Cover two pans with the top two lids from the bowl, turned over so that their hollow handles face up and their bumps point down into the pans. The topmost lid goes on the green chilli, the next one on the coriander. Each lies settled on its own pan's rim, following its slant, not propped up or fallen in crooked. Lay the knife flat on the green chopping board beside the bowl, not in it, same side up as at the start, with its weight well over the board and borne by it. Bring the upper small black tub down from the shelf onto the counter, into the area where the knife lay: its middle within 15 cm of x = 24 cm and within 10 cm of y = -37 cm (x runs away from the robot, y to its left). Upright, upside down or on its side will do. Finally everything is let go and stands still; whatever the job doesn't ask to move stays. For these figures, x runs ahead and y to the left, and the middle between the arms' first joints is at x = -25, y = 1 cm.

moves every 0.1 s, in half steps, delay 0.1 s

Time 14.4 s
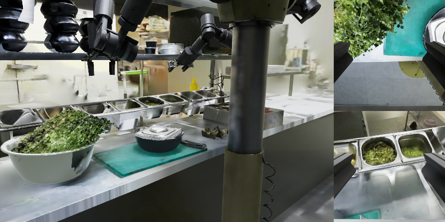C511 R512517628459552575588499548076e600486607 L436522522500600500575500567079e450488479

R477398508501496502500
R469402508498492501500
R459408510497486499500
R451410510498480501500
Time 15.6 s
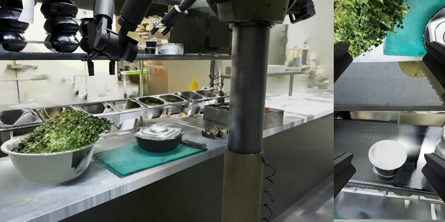C511 R486470634437555555566500575076e591457620 L436522522500600500575500567079e450488479

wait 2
R493508504
R486518509
R483520512
R483520512
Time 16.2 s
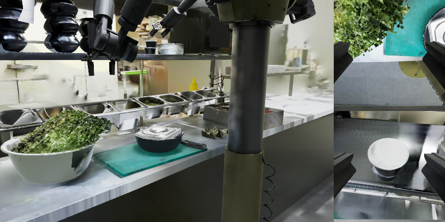C511 R485473635437556555566500575076e591458620 L436522522500600500575500567079e450488479

R488516508
R489514510
R484514514e503490508
R482516515e503488508
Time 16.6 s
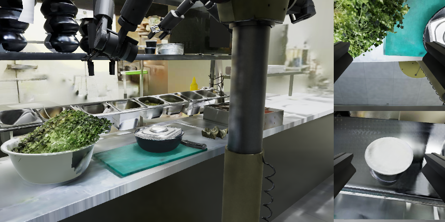C511 R481476637437556555566500575076e591459619 L436522522500600500575500567079e450488479

R487508511
R487512513
R484514514
R482516515
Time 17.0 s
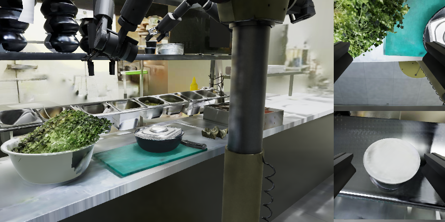C511 R478479639437556555566500575076e591458620 L436522522500600500575500567079e450488479

R487512511
R495504504500500500495
R499500503500500500495
R501500502500500500495
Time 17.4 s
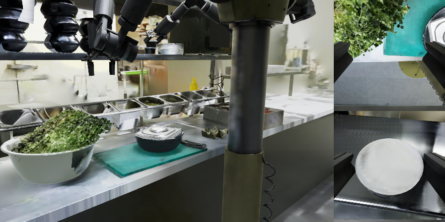C511 R476481641438556555566500575073e591458620 L436522522500600500575500567079e450488479

R500500500500500500490
R500500500500500500490
R500500500500500500490
R500500500500500500490
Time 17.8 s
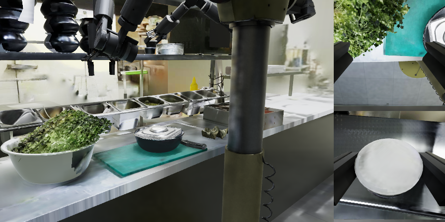C511 R476481641438556555566500575066e591458620 L436522522500600500575500567079e450488479

R500500500500500500495
R500500500500500500495
R511464490500500500495
R522426478500500500505
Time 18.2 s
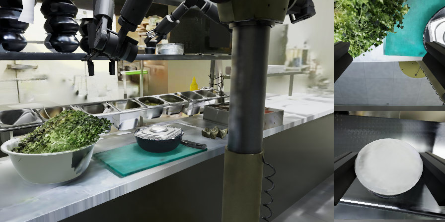C511 R477480641438556555566500575066e590457620 L436522522500600500575500567079e450488479

R540420461e499454515
R557434449e501460516
R560440446
R560440446
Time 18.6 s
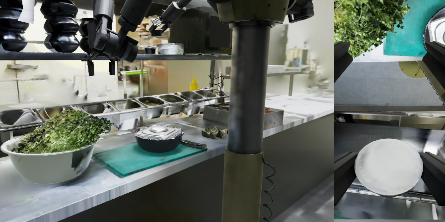C511 R486465632437556554566500576066e589450621 L436522522500600500575500567079e450488479

R534464470
R510490492
hold
hold
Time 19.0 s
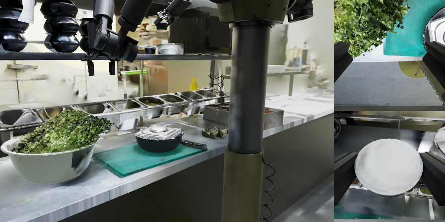C511 R491459626437555554565500576066e589447621 L436522522500600500575500567079e450488479

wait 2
R509520501500504500500e503512501
R535572505499512498500e509540503
R567626505501522496500e520570502
R592656497501526496500e527588499
R599652486502522499500e532590496
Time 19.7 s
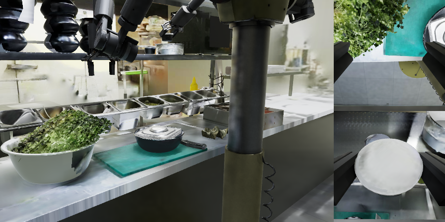C511 R501477627445557561574500567066e592456621 L436522522500600500575500567079e450488479

R590622480503516501500e532576496
R560576484501510502500e521548493
R523528492e507520496
R504506499
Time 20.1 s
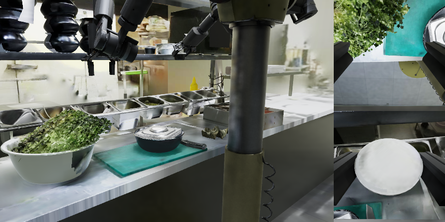C511 R517499623451556567581500559066e597470621 L436522522500600500575500567079e450488479

hold
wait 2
R500506506e503504501
R496526527499506504500e515514508
R495554554499512509500e530530513
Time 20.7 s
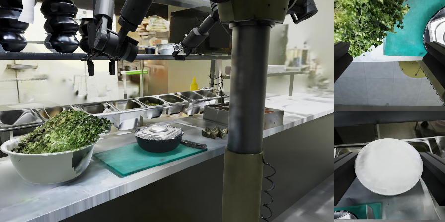C511 R517500625451555567581501558066e599471621 L436522522500600500575500567079e450488479

R501584580501516510500e549546520
R512610599501518510500e564556521
R526634609503514509500e579560522
R544654614507510508500e592562522
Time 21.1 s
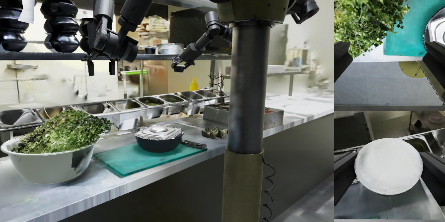C511 R518523645455551573588509547066e612482625 L436522522500600500575500567079e450488479

R567670606508506504500e600560515
R589680595506500500500e607556511
R608684576505494496500e609548505
R623684554503488491500e608538502
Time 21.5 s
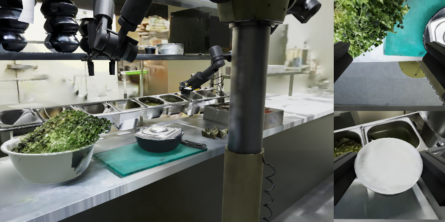C511 R535559665455546576588509547066e633493628 L436522522500600500575500567079e450488479

R633676531499484485500e601528498
R633656514494484483500e590520497
R623630503492486484500e575512496
R600598496494488487500e556506496
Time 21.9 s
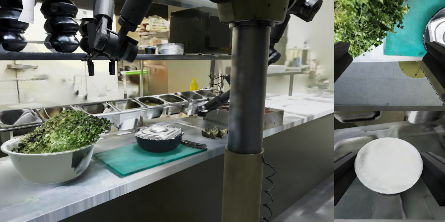C511 R559590669452552570583503555066e649498628 L436522522500600500575500567079e450488479

R560556497497492492500e531504498
R525520498e512502498
R504504501
hold
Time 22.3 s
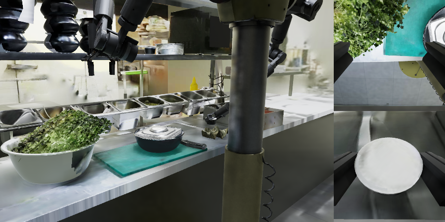C511 R571600669452556567581499559066e656499628 L436522522500600500575500567079e450488479

hold
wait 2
R499512498
R500522500
R499522498
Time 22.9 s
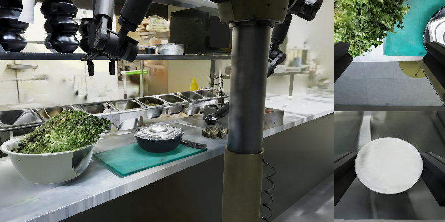C511 R570601669452556567581499559066e656499627 L436522522500600500575500567079e450488479

R499524498
R499528498
R499522498
R497510499500500500514
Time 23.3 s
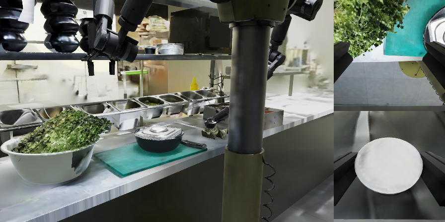C511 R570606669452556567581499559066e654502624 L436522522500600500575500567079e450488479

R500502500500500500512
R500500500500500500510
hold
hold
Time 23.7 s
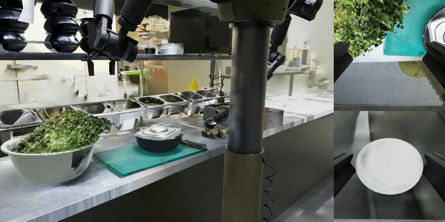C511 R570607669452556567581499559076e653502623 L436522522500600500575500567079e450488479

hold
hold
R515468482
R528436463
R527424466499498498500
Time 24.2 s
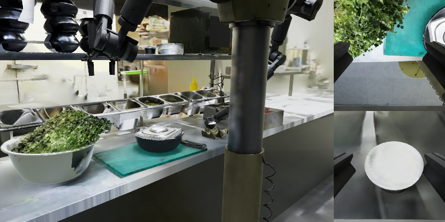C511 R571602665451556567581500559076e656501625 L436522522500600500575500567079e450488479

R515422470501496497500
R501428472504486494495
R492438471508476491495
R489442474509474490495
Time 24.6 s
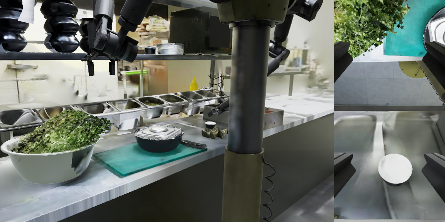C511 R572587658447556564575496566074e663493633 L436522522500600500575500567079e450488479

R489442472509472490490
R489442472509472490490
R489442472509472490490
R493466485506484494490
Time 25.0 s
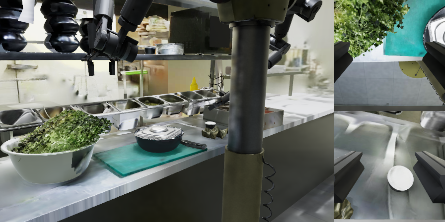C511 R570575652439556556559485579059e666486639 L436522522500600500575500567079e450488479

R499490498502498499490
R500500500500500500490
R500502500500500500490
R500502500500500500490
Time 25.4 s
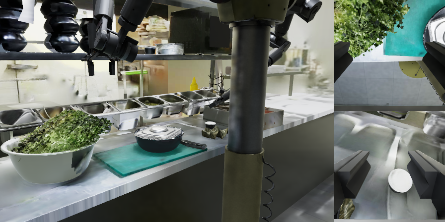C511 R570572651438556555556483581045e667483641 L436522522500600500575500567079e450488479

R500500500500500500490
R500500500500500500490
R500500500500500500490
R500500500500500500493
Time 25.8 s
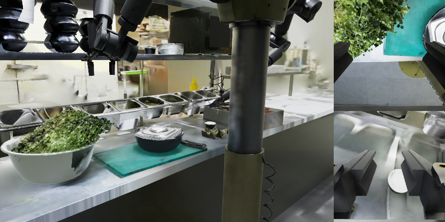C511 R570572651438556555556483581023e667483641 L436522522500600500575500567079e450488479

hold
hold
hold
R494500494502496499500e496500501
R474502479505486496500e484500503
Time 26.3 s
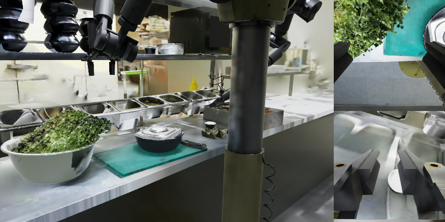C511 R570572651438556555556483581022e666483641 L436522522500600500575500567079e450488479

R447502456510472492500e470502504
R425500432516460490500e453502505
R409500410522448490500e438500504
R399498393528436490500e428496505
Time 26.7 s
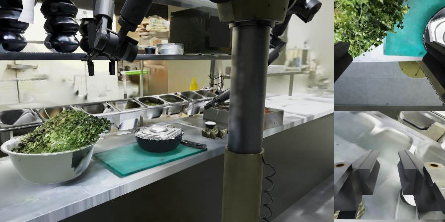C511 R558573640429555544534471590022e659483642 L436522522500600500575500567079e450488479

R395494381537428490500e419490504
R399494374544424492500e410484501
R407494367549418494500e404478498
R419494367554416497500e403470494
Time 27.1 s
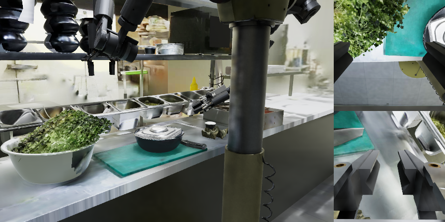C511 R537572614416552517482444581022e642481642 L436522522500600500575500567079e450488479

R433496377559416499500e404466490
R447498387561418501500e407460487
R459502404560422503500e412456483
R471506419559428506500e419456479
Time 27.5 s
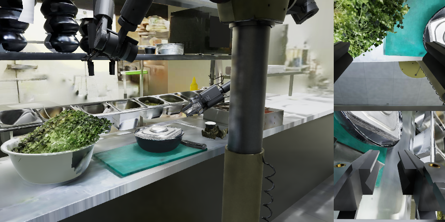C511 R524572590416552487446420526022e623473640 L436522522500600500575500567079e450488479

R479508437555434507500e429458477
R485508454548442505500e441460480
R489506472540454506500e454464482
R492504482529466505500e465474484
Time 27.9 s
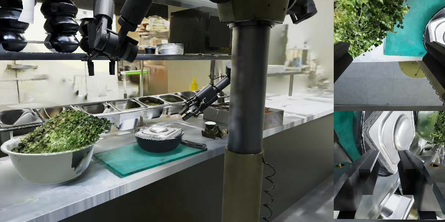C511 R520574577425558469453419464022e608465636 L436522522500600500575500567079e450488479

R497502491518480502500e480484490
R499500496506492500500e492494496
hold
hold
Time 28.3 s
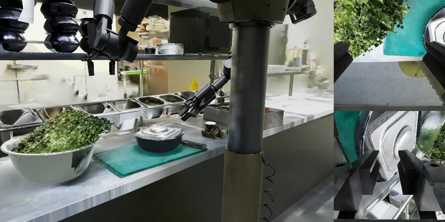C511 R520574576427560467457422454022e605462634 L436522522500600500575500567079e450488479

hold
hold
L501506504500504500500e501502497
L507522515502512499500e503508491
L513542527506524498500e506518479
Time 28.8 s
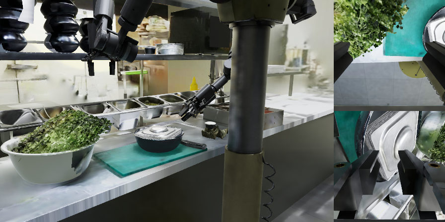C511 R520575576427560467457422454022e605462634 L436523523500600501576499565079e450489478

L523562537509534497500e508526468
L534580544511542496500e510530461
L547596545513550496500e514534453
L561604543515554495500e516534448
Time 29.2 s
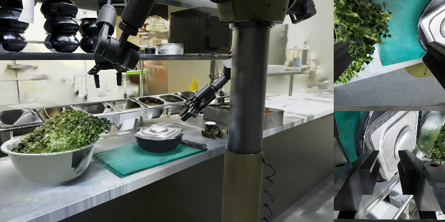C511 R520575576427560467457422454022e605462634 L442537532503600508591494540079e452494472

L574610538515558495500e518534446
L587610532517558494500e520532445
L597606524519556494500e521530442
L602600514520552491500e521526442
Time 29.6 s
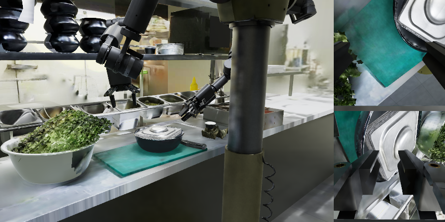C511 R520575576427560467457422454022e605462634 L458559541512598518599488496079e456501461

L602588504520548491500e520522445
L595572495518540492500e518516452
L582556494515532493500e514512461
L563540494511524496500e512508473
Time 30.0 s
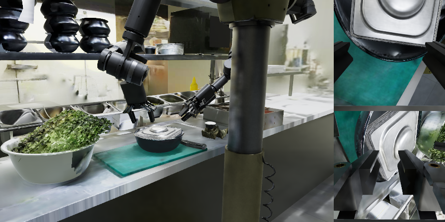C511 R520575576427560467457422454022e605462634 L479576542525594525591486462079e460505451

L539522496508514497500e507506483
L516510497e504502492
L504502499
hold
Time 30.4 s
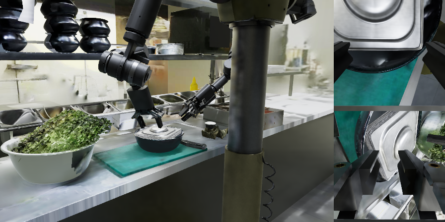C511 R520575576427560467457422454022e605462634 L486581541529592527587486453079e461506447

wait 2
L500506500500500500460
L502510499500498500460
L502512499500498500460
L501512497500500500460
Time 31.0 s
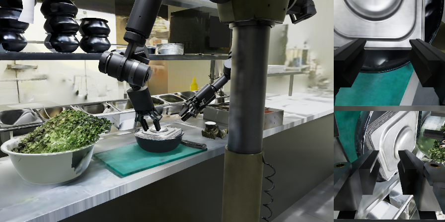C511 R520575576427560467457422454022e605462634 L486582540529592527587486453040e461506447

L502512499500500500470
L502512499500500500483
L502510499
L501512497
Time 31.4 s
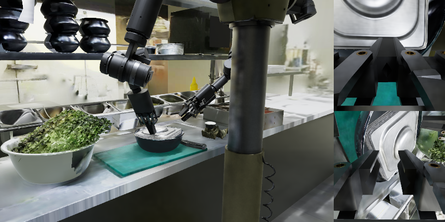C511 R520575576427560467457422454022e605462634 L486584540529592527587486453000e462507447

L502520499
L502526499
L500526500
L491514505
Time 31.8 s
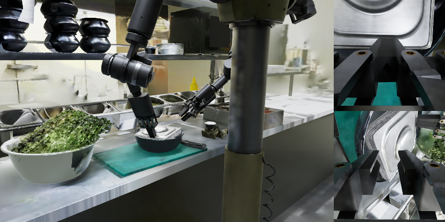C511 R520575576427560467457422454022e605462634 L486589540529592527587486453000e463507446

L484504510
L482500510
L484500510
L484500508
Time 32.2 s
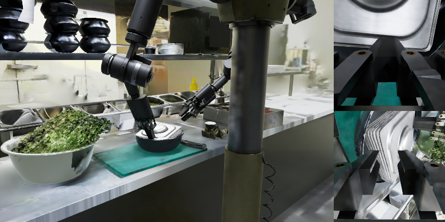C511 R520575576427560467457422454022e605462634 L484590541530592527587486453000e462507448

L485500507
L489500506
L491500505
L489500506
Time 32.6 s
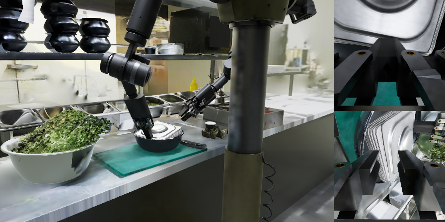C511 R520575576427560467457422454022e605462634 L482590543530592527587486453000e462506449

L489500506
L491500505
L491500505
L493500504
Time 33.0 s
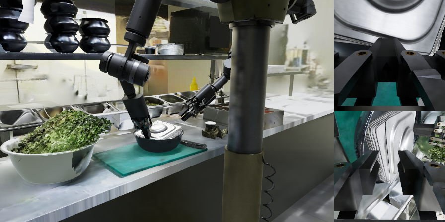C511 R520575576427560467457422454022e605462634 L480590544530592527587486453000e461506450

L492500503
L492500503
L495500504
L495500504
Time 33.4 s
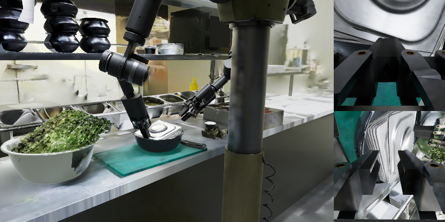C511 R520575576427560467457422454022e605462634 L479590544530592527587486453000e460505451

L494500502
L494500502
L495500504
L495500504
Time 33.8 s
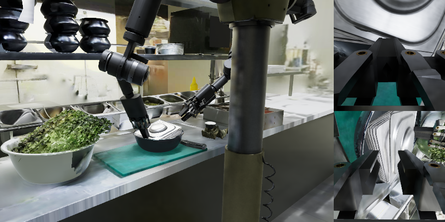C511 R520575576427560467457422454022e605462634 L478590545530592527587486453000e460505452

L494500502
L494500502
L495500504
L495500504
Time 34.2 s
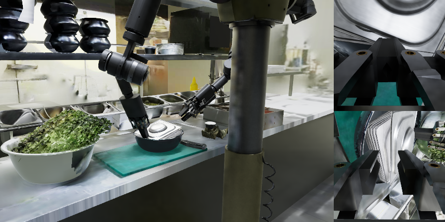C511 R520575576427560467457422454022e605462634 L478590545530592527587486453000e460505452

L496500501
hold
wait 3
R488506502497502505500
R477510501493504511500
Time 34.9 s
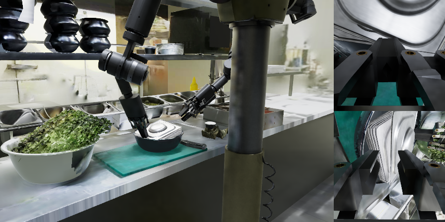C511 R519574576426559467458422454022e606463634 L477590546530592527587486453000e460505453

R477514499491504511500
R477514501493504511500
R477514499494504513500
R477514499494504513500
